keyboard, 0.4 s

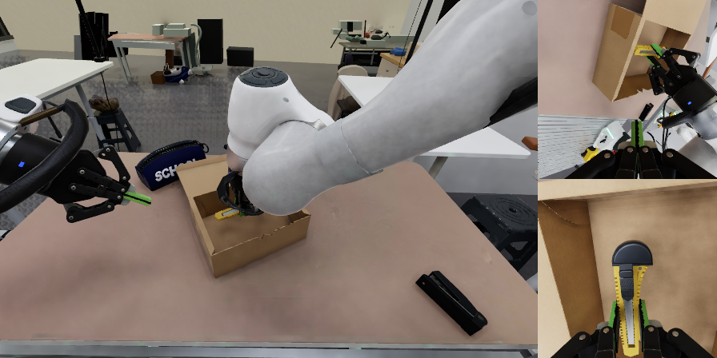R -50 418 412, -12 97 22, 46 25 -85, 25. L -204 281 288, 76 62 19, 38 -66 64, 0. Camera 484, 3 62 78, 100 -4 0

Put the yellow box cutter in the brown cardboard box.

R> a5 f35 w8 x21
